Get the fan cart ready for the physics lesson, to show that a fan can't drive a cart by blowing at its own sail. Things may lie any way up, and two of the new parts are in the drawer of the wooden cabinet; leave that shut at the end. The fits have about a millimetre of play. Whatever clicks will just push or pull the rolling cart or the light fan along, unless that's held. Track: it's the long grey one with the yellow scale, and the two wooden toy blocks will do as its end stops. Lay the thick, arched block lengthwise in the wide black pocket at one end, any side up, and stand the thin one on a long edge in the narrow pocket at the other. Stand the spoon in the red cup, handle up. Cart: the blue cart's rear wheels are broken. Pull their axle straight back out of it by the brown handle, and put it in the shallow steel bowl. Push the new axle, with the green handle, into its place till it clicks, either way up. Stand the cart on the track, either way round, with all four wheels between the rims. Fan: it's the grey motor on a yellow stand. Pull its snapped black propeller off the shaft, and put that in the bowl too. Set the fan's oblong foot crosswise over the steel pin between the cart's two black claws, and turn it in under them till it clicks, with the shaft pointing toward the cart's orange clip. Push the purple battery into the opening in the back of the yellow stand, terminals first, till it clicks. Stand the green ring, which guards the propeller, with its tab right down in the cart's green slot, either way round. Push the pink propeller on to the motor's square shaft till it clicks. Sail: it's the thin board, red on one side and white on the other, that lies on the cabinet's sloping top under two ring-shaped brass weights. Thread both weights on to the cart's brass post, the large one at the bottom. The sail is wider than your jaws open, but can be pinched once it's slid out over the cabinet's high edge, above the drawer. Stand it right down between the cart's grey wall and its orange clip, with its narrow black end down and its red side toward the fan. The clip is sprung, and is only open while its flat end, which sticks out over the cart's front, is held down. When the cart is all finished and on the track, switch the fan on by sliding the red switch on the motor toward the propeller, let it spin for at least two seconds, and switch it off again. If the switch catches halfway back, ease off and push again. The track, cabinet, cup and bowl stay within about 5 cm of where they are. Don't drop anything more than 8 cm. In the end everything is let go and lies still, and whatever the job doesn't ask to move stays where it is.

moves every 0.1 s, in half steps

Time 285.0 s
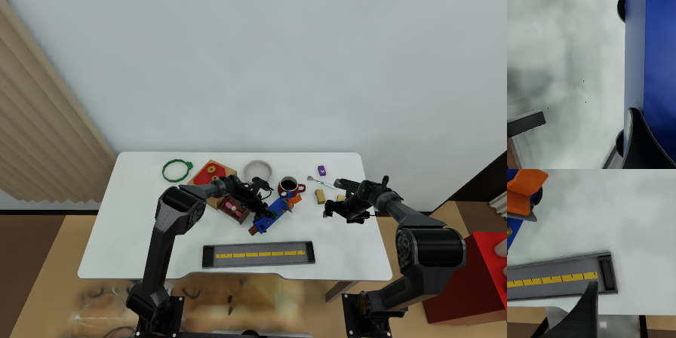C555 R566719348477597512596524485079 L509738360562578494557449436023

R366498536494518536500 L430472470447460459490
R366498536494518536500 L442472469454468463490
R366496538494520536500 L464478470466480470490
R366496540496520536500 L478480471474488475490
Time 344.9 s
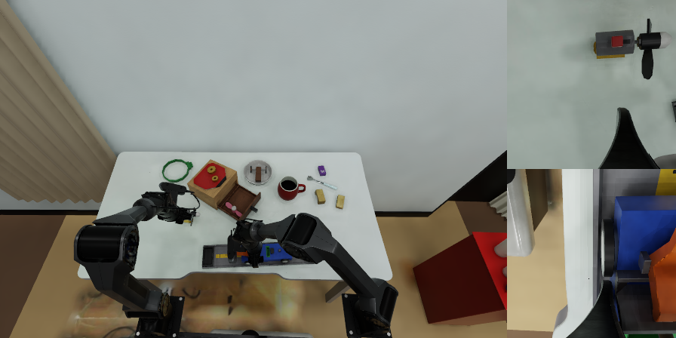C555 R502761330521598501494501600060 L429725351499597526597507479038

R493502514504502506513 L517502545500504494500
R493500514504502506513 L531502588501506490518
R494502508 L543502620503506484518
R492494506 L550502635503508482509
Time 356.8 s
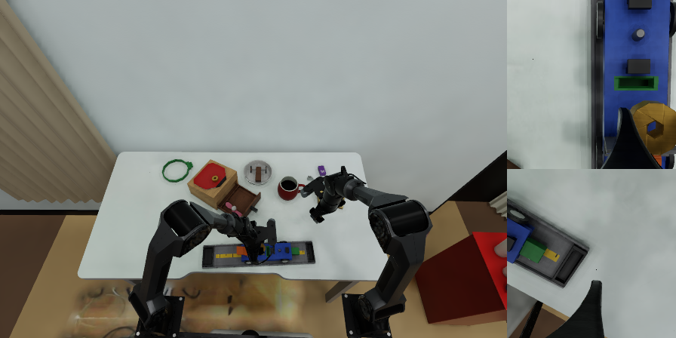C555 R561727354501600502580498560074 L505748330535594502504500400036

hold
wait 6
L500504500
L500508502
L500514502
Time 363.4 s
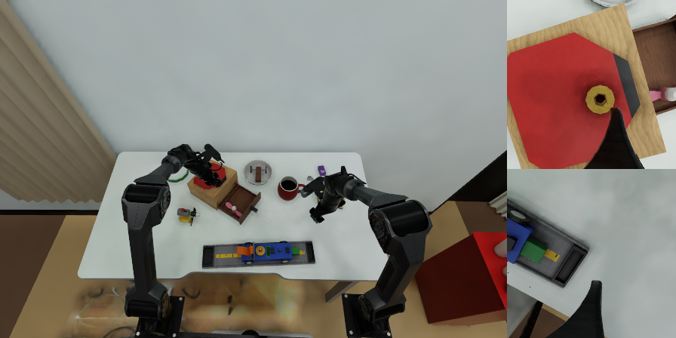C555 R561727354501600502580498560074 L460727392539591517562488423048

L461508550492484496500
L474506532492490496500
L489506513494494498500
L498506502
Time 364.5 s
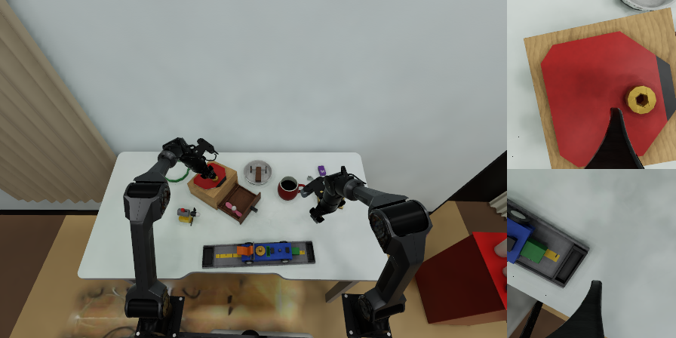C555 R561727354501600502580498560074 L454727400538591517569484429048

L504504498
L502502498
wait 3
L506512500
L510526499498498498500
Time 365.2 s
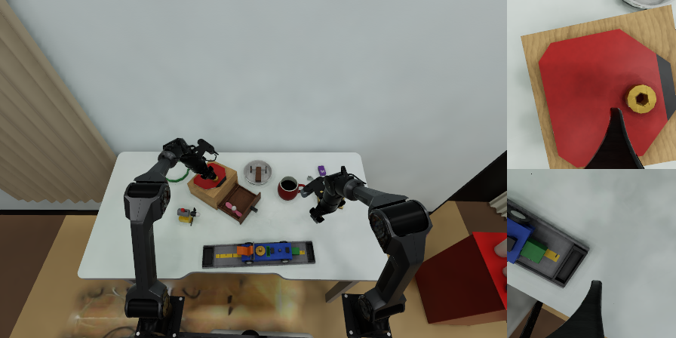C555 R561727354501600502580498560074 L454728399538591517569484429048

L514540503496496498500
L518548505
L522540507
L523530511
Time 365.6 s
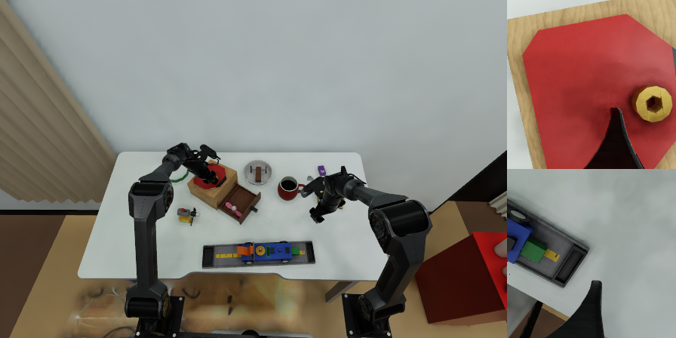C555 R561727354501600502580498560074 L455736398538592513570481431048

L519518513
L515510513
L513504511
L511500509
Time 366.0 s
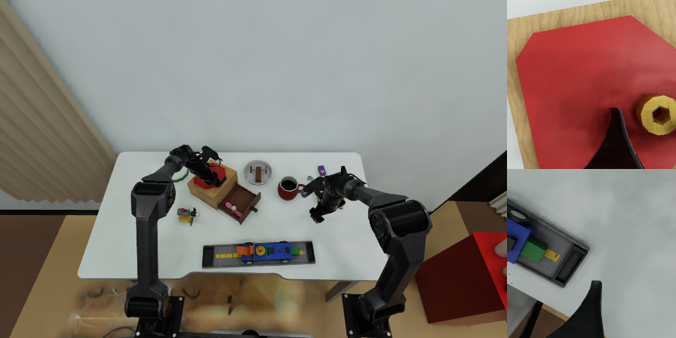C555 R561727354501600502580498560074 L456739399538592513570481431048

L511498509
L508498508
L508498508504498500460
L510498507504498500460
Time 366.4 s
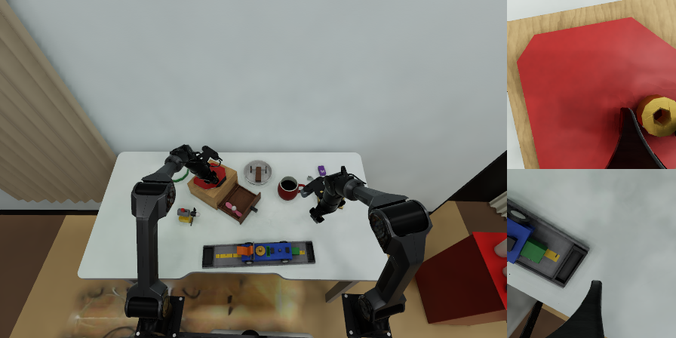C555 R561727354501600502580498560074 L457739399538591514570481431030

L510496505504498498467
L508494506502498498475
L508492504502500498475
L508490504502500498475
L506478506
L506468506
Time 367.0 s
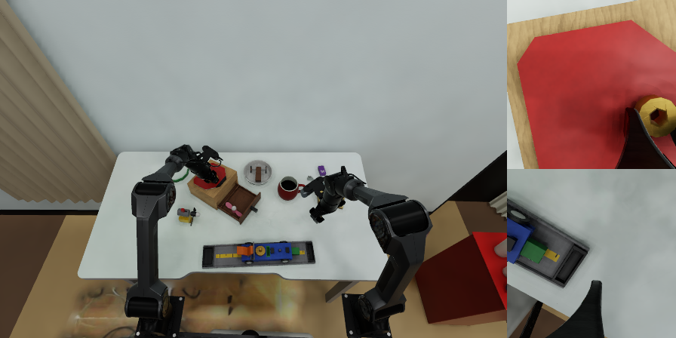C555 R561727354501600502580498560074 L457738400538591514570481431027

L514454495504502500490
L519444487506506500490
L539460454506516502490
L557484422506524504490
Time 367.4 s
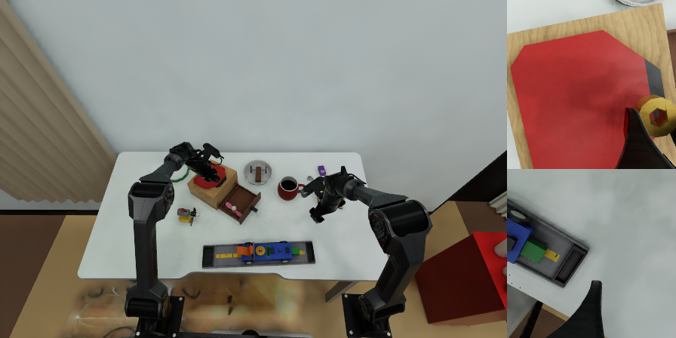C555 R561727354501600502580498560074 L460732395538591513568482428027

L572504400506532506490
L578510399510534505490
L580510401512534503490
L578510401514534503490
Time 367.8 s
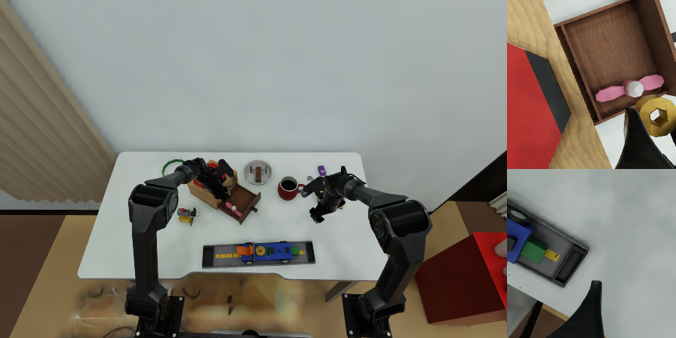C555 R561727354501600502580498560074 L472735377537592508553486416027

L578510401514534501490
L578512399512534503490
L576512399512534503490
L576512399512534503490
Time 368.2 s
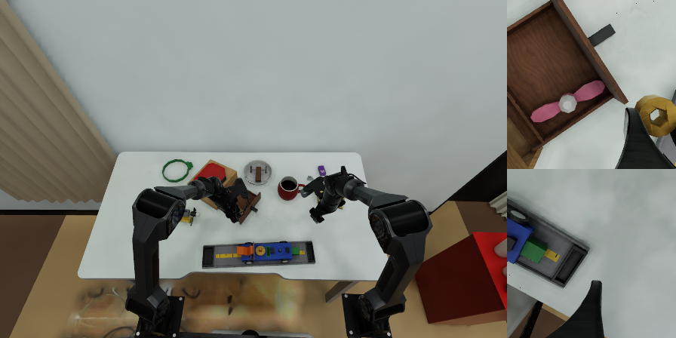C555 R561727354501600502580498560074 L484738359537593505535491407027

L576512397512532503490
L576512397510532503490
L574512397510532503490
L572514398510532501490
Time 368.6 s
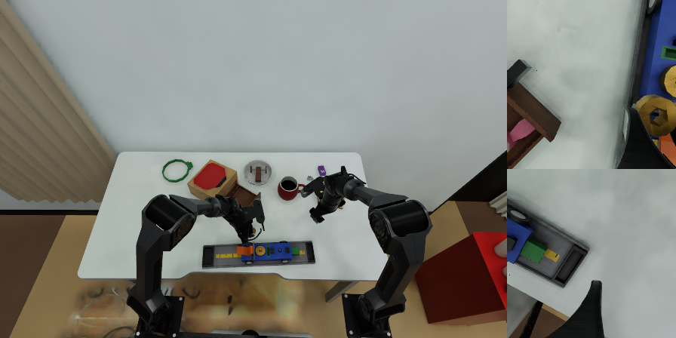C555 R561727354501600502580498560074 L497741341535594501516495401027

L561526414510528501490
L548538433508522502490
L526530464506512502490
L509520483
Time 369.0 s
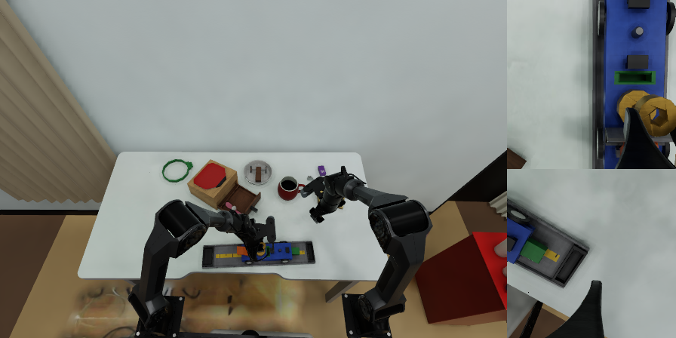C555 R561727354501600502580498560074 L504745331534594500504499400027

L500508494
L498504496
L498504496
L498504496
L498504494
L498504494
L498504494
L498504496
L498504496
L498504496
L498504496
L498504496
L498504496
L498504496
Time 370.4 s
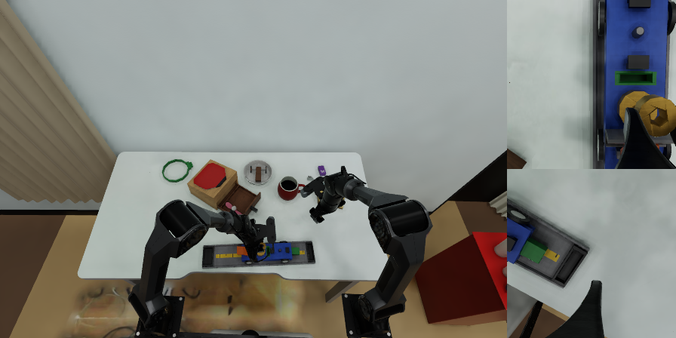C555 R561727354501600502580498560074 L504745331534594501504499400027

L500502496
L500502496
hold
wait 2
L496506498
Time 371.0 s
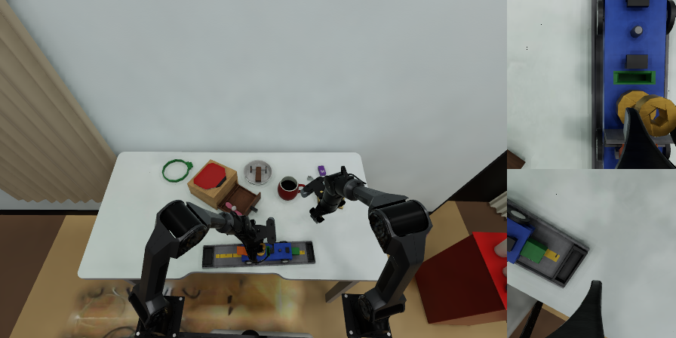C555 R561727354501600502580498560074 L504746330534594501504500400027

L494512500
L494514500
L494514502
L492512504
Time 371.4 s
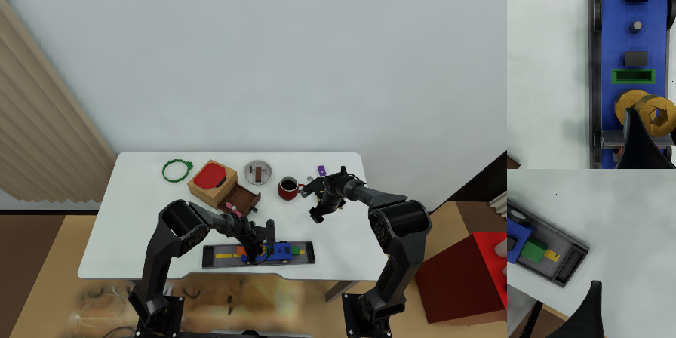C555 R561727354501600502580498560074 L504748330534594501503500400027

L492508506
L494504506502500498490
L496502504
L496500506
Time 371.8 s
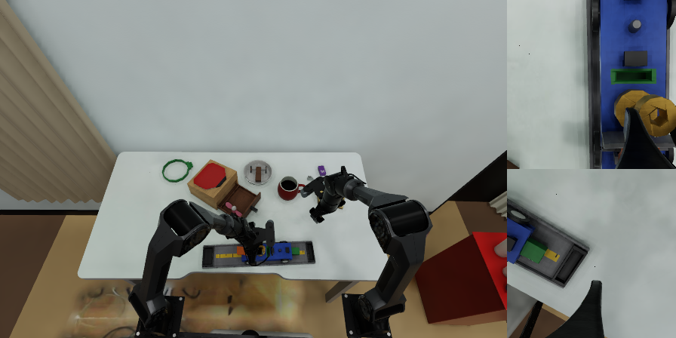C555 R561727354501600502580498560074 L504748329535594501502500400027

L494500506
L494500504
L494500506
L496500506
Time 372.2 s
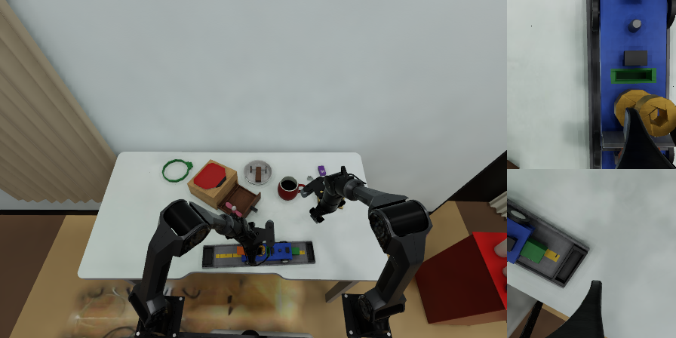C555 R561727354501600502580498560074 L504749329535594501502500400027

L496500506
L496500506
L496498506
L496498506
L496500506
L496500506
L496500506
L496500506
L496500506
L496498506
L496498504
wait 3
L498498504
L498498504
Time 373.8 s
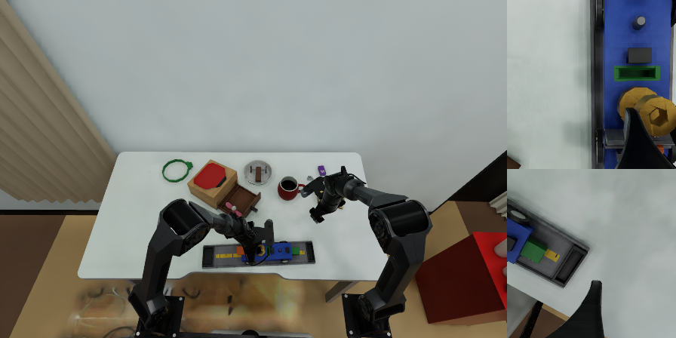C555 R561727354501600502580498560074 L503749330535594502503500400027

L498498504
hold
hold
hold
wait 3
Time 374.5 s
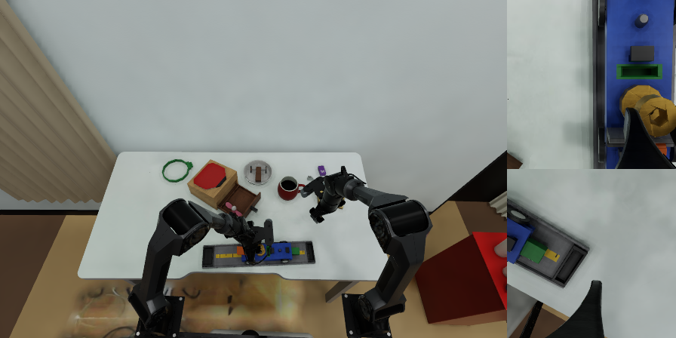C555 R561727354501600502580498560074 L503749331535594502503501400027

hold
L502504500
L502508500
L502514500
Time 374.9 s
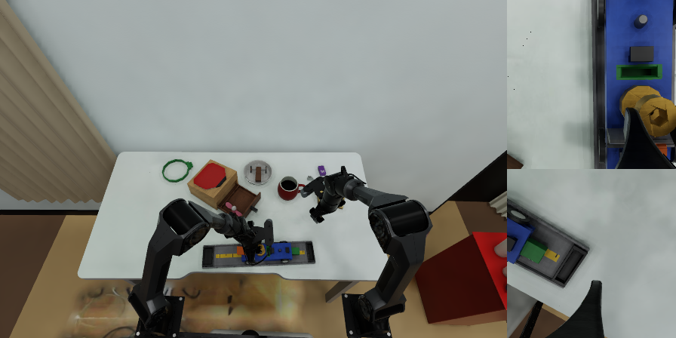C555 R561727354501600502580498560074 L503749330535594502502501400027

L500518498498498502490
L500520498
L502520500
L504520502
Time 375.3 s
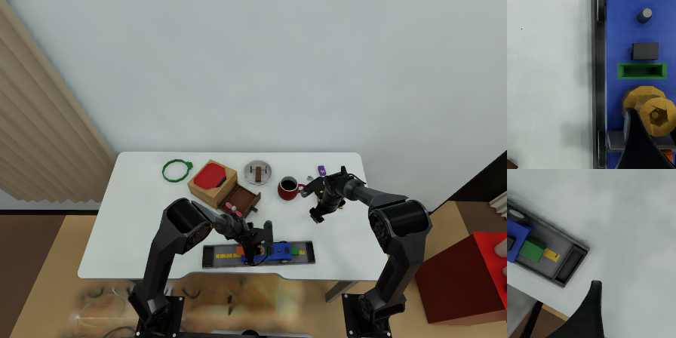C555 R561727354501600502580498560074 L502752330534594501503500400027

L504514502
L504508504
L504504504
L504502502
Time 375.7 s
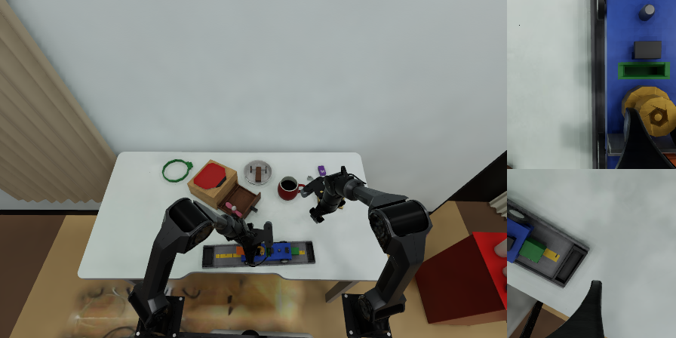C555 R561727354501600502580498560074 L502753330534594501503500400027

L504502502
L504502502
L504502504
L504502504
L504502502
L504502502
L504502502
L504502502
L504502502
L504502502
L504502502
L504502502
L504502502
L504502502
L504502502
L504502502
L504502502
L504502502
L504502502
L504502502
L502502502
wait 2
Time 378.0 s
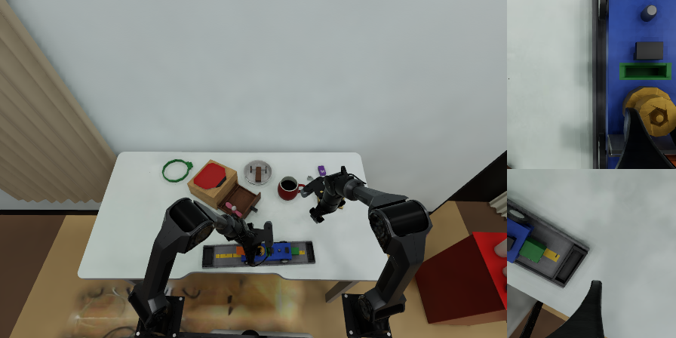C555 R561727354501600502580498560074 L502753330534594501504500400027

hold
hold
L502500502500500500514
L502498500500500500513
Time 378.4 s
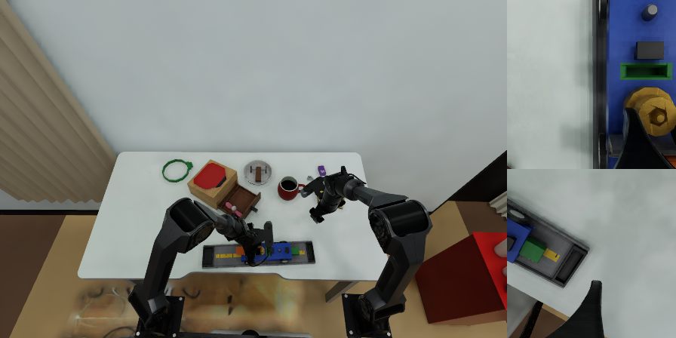C555 R561727354501600502580498560074 L503753331534594502504500400033

L502498500500500500511
hold
hold
hold
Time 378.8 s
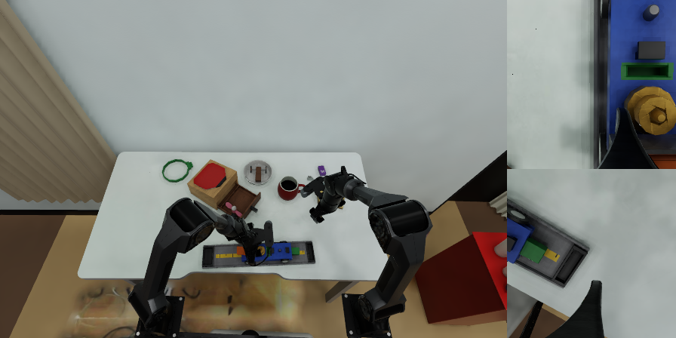C555 R561727354501600502580498560074 L503753331534594502504500400038

hold
L496488500
L492478498
L484460501500496498500
